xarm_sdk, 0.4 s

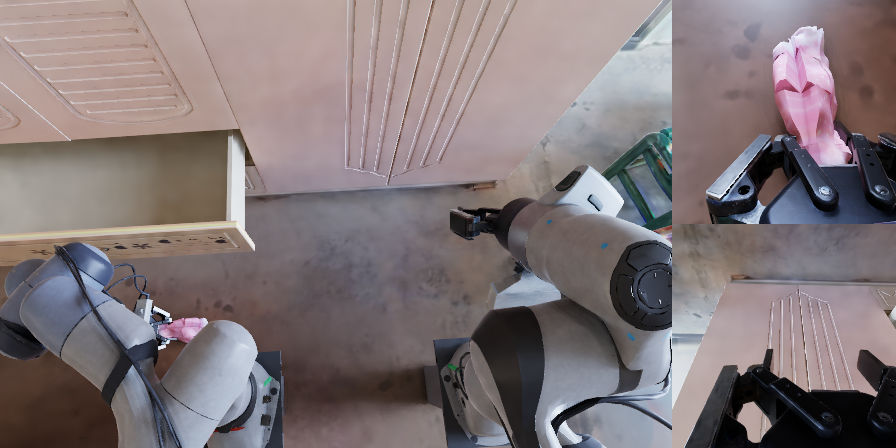R 247 -202 805, 50 1 -86, -1 100 0, 88. L 175 563 30, -5 -58 -81, -100 8 0, 45. Camera 31 47 1445, 31 -1 -95, -7 -100 -1
right.set_servo_cartesian([247.4, -202.4, 805.4, 179.7, 30.2, -179.5])
right.set_gripper_position(846)
left.set_servo_cartesian([174.7, 562.7, 30.4, 179.9, -35.6, -94.5])
left.set_gripper_position(431)

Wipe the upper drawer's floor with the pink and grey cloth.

right.set_gripper_position(847)
left.set_servo_cartesian([175.4, 538.4, 144.3, 179.6, -31.6, -93.4])
left.set_gripper_position(4)
